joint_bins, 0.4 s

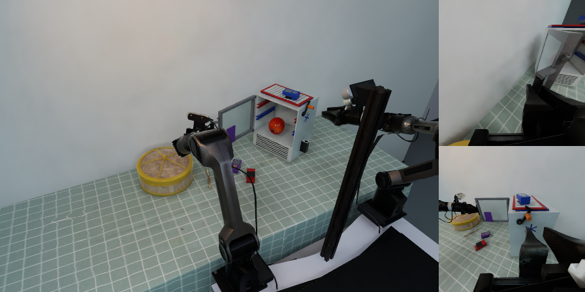R joints -17 54 -23 -73 -37 61, 299 -253 267, 92 35 -19, 35 -94 1, 29. L joints 0 118 -76 78 -53 -53, 511 134 176, 58 -77 -26, -80 -60 0, 14. Camera -441 580 841, 73 -37 -58, -45 -89 0

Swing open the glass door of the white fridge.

128 128 128 128 128 128 77 130 137 113 135 125 120 24
